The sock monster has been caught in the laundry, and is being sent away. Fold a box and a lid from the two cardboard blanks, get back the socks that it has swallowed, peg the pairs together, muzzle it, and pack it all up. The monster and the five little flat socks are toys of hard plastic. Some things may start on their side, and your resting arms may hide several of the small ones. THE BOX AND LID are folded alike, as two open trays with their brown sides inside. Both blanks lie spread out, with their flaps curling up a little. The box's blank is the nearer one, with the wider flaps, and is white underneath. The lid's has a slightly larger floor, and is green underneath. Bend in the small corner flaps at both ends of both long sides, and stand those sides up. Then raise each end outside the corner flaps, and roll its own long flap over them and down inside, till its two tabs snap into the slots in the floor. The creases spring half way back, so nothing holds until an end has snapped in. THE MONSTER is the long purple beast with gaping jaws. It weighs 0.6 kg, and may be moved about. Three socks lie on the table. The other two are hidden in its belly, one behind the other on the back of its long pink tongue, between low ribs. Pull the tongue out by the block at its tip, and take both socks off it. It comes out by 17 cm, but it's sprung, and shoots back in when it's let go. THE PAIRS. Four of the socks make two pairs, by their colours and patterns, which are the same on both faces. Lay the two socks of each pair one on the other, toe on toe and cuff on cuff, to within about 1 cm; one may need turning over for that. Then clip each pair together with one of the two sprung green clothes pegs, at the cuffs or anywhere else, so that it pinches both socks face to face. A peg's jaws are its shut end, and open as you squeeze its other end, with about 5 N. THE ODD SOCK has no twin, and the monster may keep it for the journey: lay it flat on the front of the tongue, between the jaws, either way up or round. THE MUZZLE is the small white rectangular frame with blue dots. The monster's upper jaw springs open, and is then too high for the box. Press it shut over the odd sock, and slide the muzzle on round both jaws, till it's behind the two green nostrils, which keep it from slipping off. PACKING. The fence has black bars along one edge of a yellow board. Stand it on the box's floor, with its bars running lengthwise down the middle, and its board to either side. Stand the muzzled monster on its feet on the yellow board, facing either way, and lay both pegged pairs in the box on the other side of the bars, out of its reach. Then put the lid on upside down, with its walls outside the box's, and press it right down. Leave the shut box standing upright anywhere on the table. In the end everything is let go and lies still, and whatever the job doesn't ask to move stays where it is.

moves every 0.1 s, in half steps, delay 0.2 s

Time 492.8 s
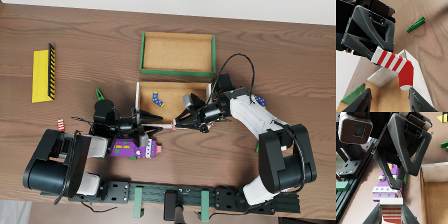C572 R508693304407530478486528595018 L498696305599513511499570428037

R503460510505504512490
R503460508503504512490
R502460506503502512490
R502460506503502512490
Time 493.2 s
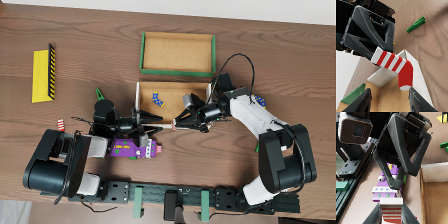C572 R508693304407529478486528595018 L498696305599513511499570428037

R505450518503504512490 L503492512
R506440528505504512490 L503488520
R505434538507502512490 L506480530
R502442536511502513490 L506476530506500498500
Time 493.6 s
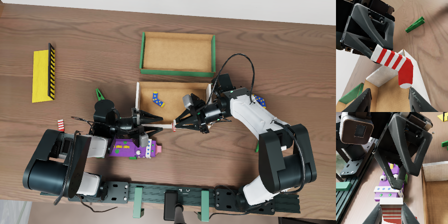C572 R508693304407530477487531594018 L498697305599514511498568427037

R502454534511502513490 L504476528508500497500
R504458528507502512490 L504480524
R504454532507502512490 L504480526
R504452532509504513490 L504480526
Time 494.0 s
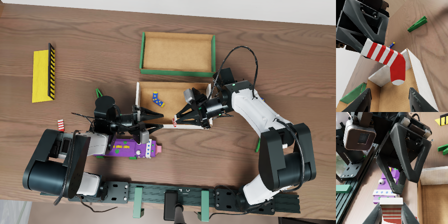C572 R508689307407530477486530594018 L499696308599513511499568427037

R504454532509504513490 L504478526
R504454530507504512490 L504478526
R502458528507504512490 L503480522
R501462522507504512490 L503482518
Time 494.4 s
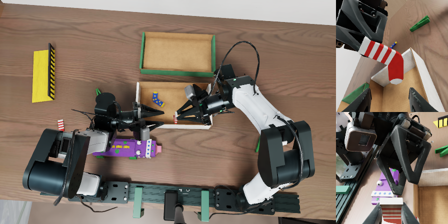C572 R509687309407529477486529595018 L499694310599514511498568427037

R503464518505504512490 L501486514
R503466518503504512490 L501486514
R503466518505504512490 L501486514
R501466518505502512490 L501486514
R501464518505502512490 L501486514
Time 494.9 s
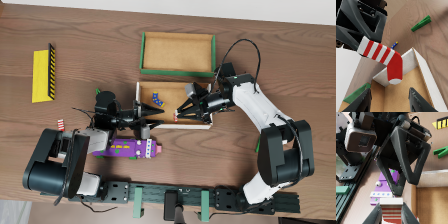C572 R509686310407529478486529595018 L499694311599513511499568427037

R501464518505504512490 L501486514
R501464518505504512490 L501490510
R501464516505504512490 L500494506
R501464516505504512490 L500496504
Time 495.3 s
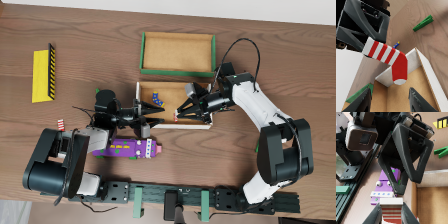C572 R509686310407529477486529595018 L499693312599513511499570428037

R501464516505504512490
R501464516505504512490
R501464516505504512490
R501468514503504510490
R501470512503504510490
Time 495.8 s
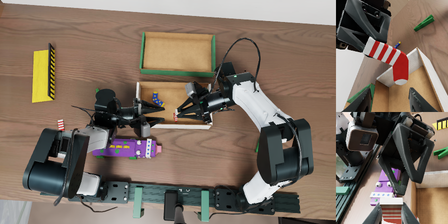C572 R509686310407529477486529595018 L499692312599513511499570429037

R501472512503504508490
R503472512505502508490
R503472510503502508490
R501474512505504508490
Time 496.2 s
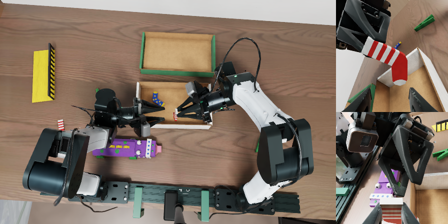C572 R509685311407528478486528595018 L500692313599513511499570429037

R501476512505504508490
R503476508501504508490
R502476506498502506490
R502476506498502506490
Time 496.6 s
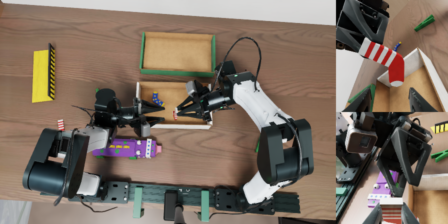C572 R509685311406528478486526595018 L500692313599513511499570429037

R503476508500502506490
R501478510503504508490
R501478510505504508490
R503478508502502506490
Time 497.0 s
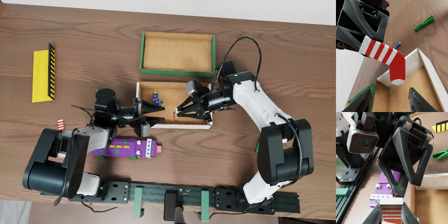C572 R509684311407528478486528595018 L500692312599512511499570429037

R502478504498502506490
R502478506500502506490
R503478510503502508490
R503478510503502508490
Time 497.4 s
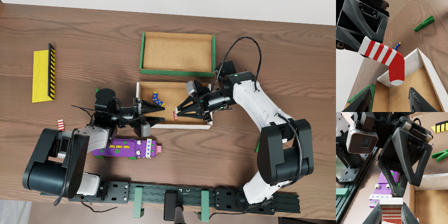C572 R509684311406528478486528595018 L500692312599512511499570429037

R501478510503504508490
R501478512503504508490
R501480508500504506490
R502478506498502506490
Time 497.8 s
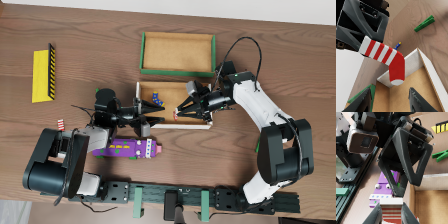C572 R509684311406528478486527595018 L500692313599512511499570429037

R502478504498502506490
R502478506500502506490
R501480510503504508490
R501480510503504508490
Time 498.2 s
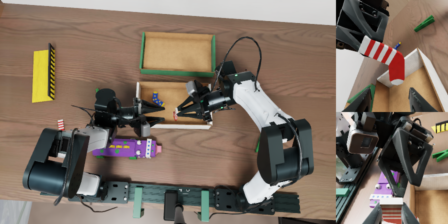C572 R509684311406528478486528595018 L500692313599512511499570429037

R503480508500502506490
R502480504498502506490
R502480506500502506490
R501480510502502506490
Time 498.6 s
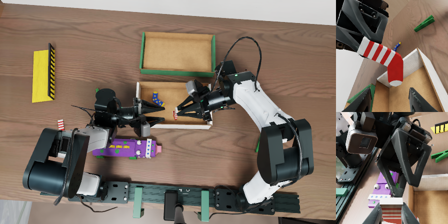C572 R509684311406528478486527595018 L500692313599512511499570428037

R501480510502502506490
R501480510502502506490
R501480510503502508490
R501480510502502506490
R501482508502502506490
R502484506502502506490
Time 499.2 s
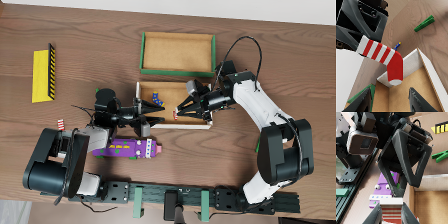C572 R509684311406527478486527595018 L500692313599512511499570428037

R502484506500502506490
R502484506500502506490
R500484506
R501484508502502506490
R500486506
R500486506
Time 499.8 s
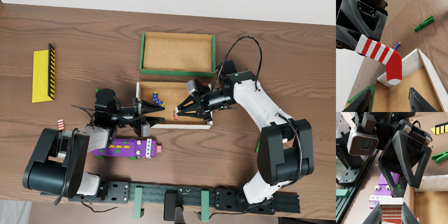C572 R509684311406527478486527595018 L500692313599512511499570428037

R502486506
R500486506
R500486506
R500486506 L514504499496498498500
R500486506 L526508498494498496500
R500486506 L530516494484496497500
R500486506 L526524494480494501500
R502486506 L520522495480494503500
R502488504 L518520497486494503500
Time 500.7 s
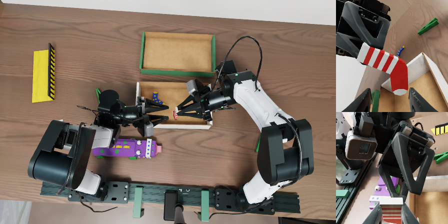C572 R509683311406526478486527595018 L503691313599509510500572431037

R500492502 L518516499490494503500
R500494500 L518514499492494503500
R500494500 L518512501494494502500
R500494500 L514510503494494502500
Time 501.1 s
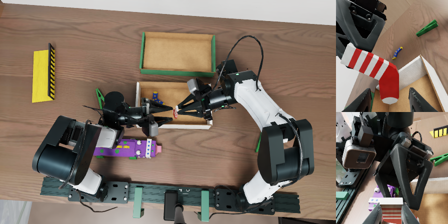C572 R509682312405525479486527595018 L506692313599510510500569428037

R500494500 L508510503494494502500
R500496500 L504506504496496502500
R500496500 L502506504
R500496500 L502504502
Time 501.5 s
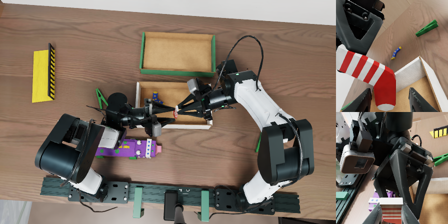C572 R509682312405525479486527595018 L508693313599510510501568426037

R500496500 L502506502
R500496500 L502504502
R500496500 L502504502
R500496500 L502504502
R500496500 L502504502
R500496500 L502504502
L502504502
R500496500
hold
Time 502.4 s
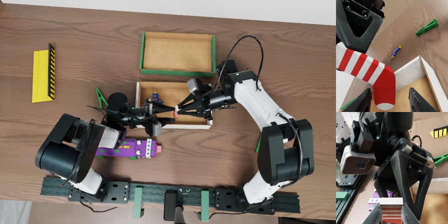C572 R509682312405525479486527595018 L508694313599511511501567426037

hold
L502496502
L500488506
L500486506
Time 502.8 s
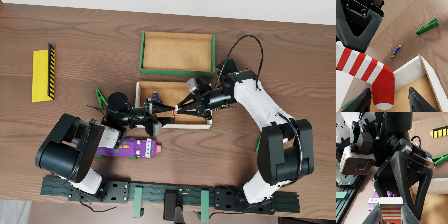C572 R509682312405525479486526595018 L508694313599511511501567426037

L500484504
L498484502506498498500
L498486502506498498500
L498486500
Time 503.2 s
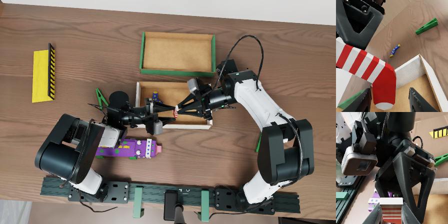C572 R509682312405525479486526595018 L509694314599512511500565424037

L498486500
L498486500
L498486498
L498486498
L498486498
L500486498
L498486498
L498490498
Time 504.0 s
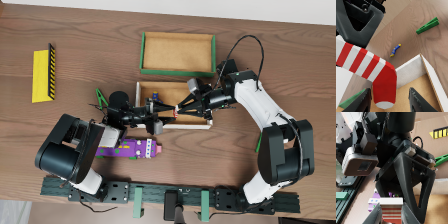C572 R509682312405525479486526595018 L509694314599512512501566425037

L498494498
L500494498
L500494498
L498494498
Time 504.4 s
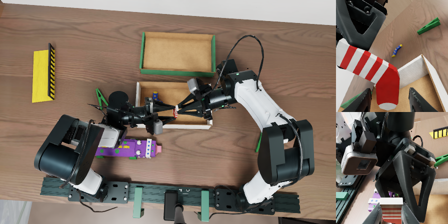C572 R509682312405525479486526595018 L509693314599512512501566425037

L498494498
L498494498
L500494498
L500494498
L498496498
L500496498
L500496498
L498496498
L498496498502500500464
L500496496502500500464
L500496496500500500483
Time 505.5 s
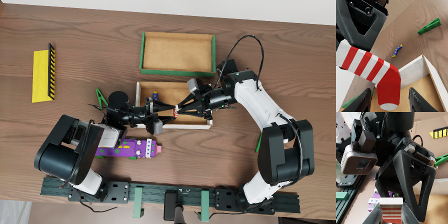C572 R509682312405525479486526595018 L509693314599511512501567426027

L498496496500500500483
L498498496500500500483
L498498496
L500498496
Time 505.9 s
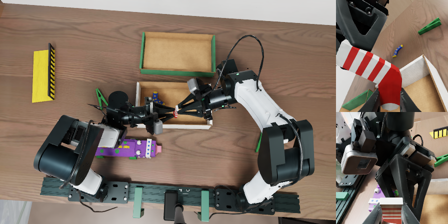C572 R509682312405525479486526595018 L509693314599511512501567426018

hold
hold
L498498496
L498498496
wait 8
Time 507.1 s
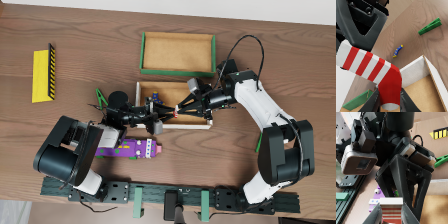C572 R509682312405524479486527595018 L509692314599511512502567426018

R500504500500500498523
R500504500500500498523
R500504500500500498518
hold
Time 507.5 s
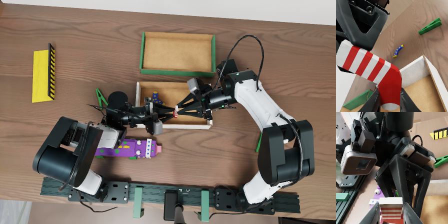C572 R509681312405524479486526595031 L508692314599511513502567426018

hold
hold
hold
hold
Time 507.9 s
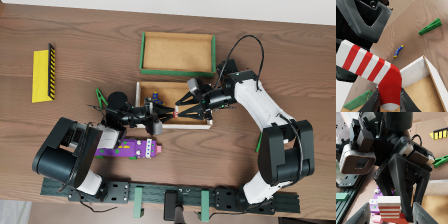C572 R509681312405524479486526595040 L508692314599511513502567426018

hold
hold
R514498501
R526494504 L502504502
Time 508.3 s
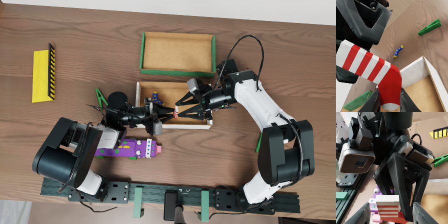C572 R509682312405525479486526596040 L508692313599511512502567426018

R547488515
R560492524512498503500
R567510520514508497500 L470504500493492509490
R567524510517516491500 L442510498483482515490
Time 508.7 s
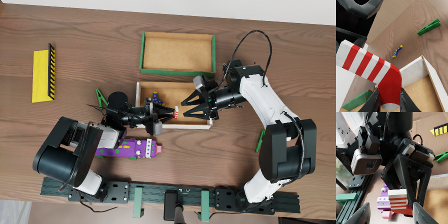C572 R515678312405524479489535593040 L508693313599511512501567426018

R546524495507514489500 L448494499497484512490
R538520475493520486500 L444486502503484512490
R538524471485528483500 L432500501493480518490
R532520474479524487500 L444494504501484514490
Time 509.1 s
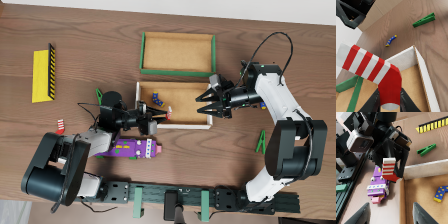C572 R525680315405529490498526596040 L501695312596521516502555417018

R534522472471528486500 L442488508507484518490
R538532473471532484500 L430500507497480522490
R532528474473528488500 L445488516507484518490
R534526474473530486505 L442480526515486521490
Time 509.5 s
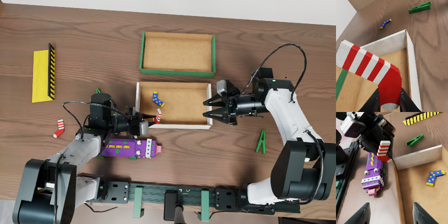C572 R531682313407536503513527595040 L491699309592533521506541409018

R538534473473534486505 L429488519504482524490
R532530476477528488500 L441488520507486522490
R534530474475530488500 L437486522510486523490
R540536473475534486500 L427492515500484526490
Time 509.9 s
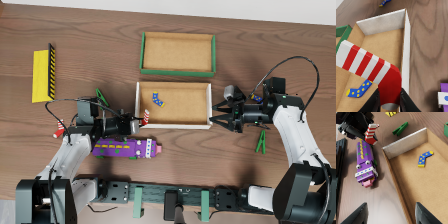C572 R537685310411544515531532590044 L481700308586544527512533406018

R532532476479528487500 L439492516506488524490
R534532476479530485500 L435492518506488528490
R540538475479534485500 L425496511498484528490
R533536478479528487500 L437496512500488524490
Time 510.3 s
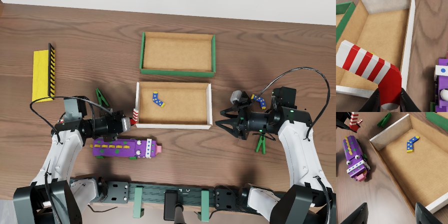C572 R543687307418551526547534581044 L471701308578554531518527406018

R534536476479530487500 L431498513498488526490
R542540475479534485500 L422502507490484529490
R534534476481528487500 L434502508494488524490
R537536477481530487505 L428504509492486527490
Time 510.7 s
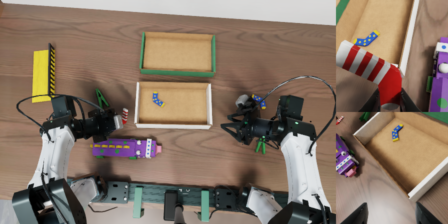C572 R549690305427559535562535570044 L462701308570564533525522406018

R542542475479534485505 L420506503486482529490
R534538476481528489500 L432502505490486525490
R536538476481530487500 L428504503486486527490
R542542473479534485500 L418506498482482527490
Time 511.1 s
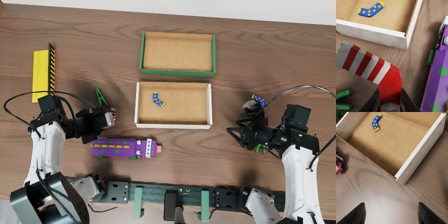C572 R555693302439566543575533557048 L451703308559574533532517407018

R535536478483528487500 L430504501486486523490
R538538475481530485500 L426504499484486525490
R544542473481534485500 L418506496480482527490
R536538476483528487500 L430502499484486523490
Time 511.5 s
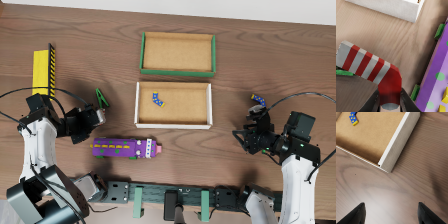C572 R561696300451573547585529544048 L441705307548582531539511409018

R538538475481532487500 L425504495482482525490
R544542473479536485500 L415504494478478528490
R536538476481530489500 L429502495481480521490
R542540473481532487500 L423502493478478524490
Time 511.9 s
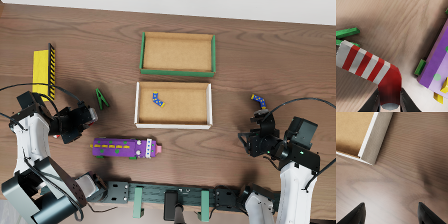C572 R567699297464579550593524528048 L431707307537589526545507411018

R546542471481536483500 L415504490474476526490
R536538474483530487500 L427502493479480521490
R542538471481534485500 L423502489478478524490
R548542469481538485500 L415502488476474526490
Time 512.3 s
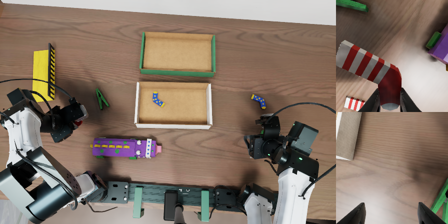C572 R573702295479584550598518512048 L420708306525595519554503416018

R540538471483530487500 L427500491480478523490
R540538471481530487500 L427500489480478523490
R538538473483530487500 L429500491480480523490
R538538471483530487500 L425500493482478523490
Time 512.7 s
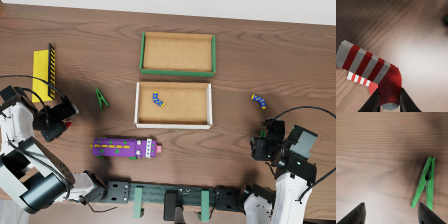C572 R579705292493587548599510496048 L411710305514598510561499421018

R528532474485524491500 L443498492485484519490
R521538479487518493500 L457504493491488515490
R513544483490512497500 L468510498493492511490
R509546481488510499500 L472516500495492510490
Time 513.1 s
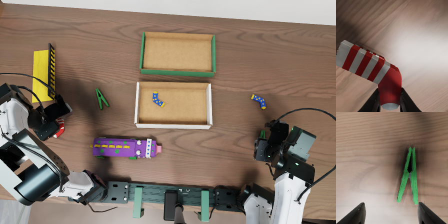C572 R584708291504589545599504484048 L403712303507600502567497426018

R505542482488506499500 L478516497497494508490
R505538482490506499500 L482512495496494506490
R503540482490506499500 L487516489494494504490
R503540482490506501500 L489520487492494503490
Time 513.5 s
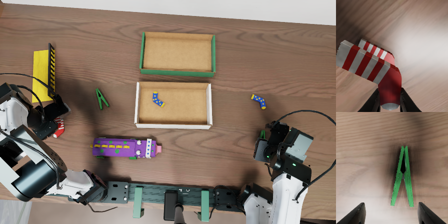C572 R585711290508589545598502480048 L400714304503600502569499427018

R503540482490504501500 L489520487492494503490
R501534482490504501500 L491516489494494502490
R499530482490502501500 L493510488494496504490
R499524484490502501500 L493506488496496502490
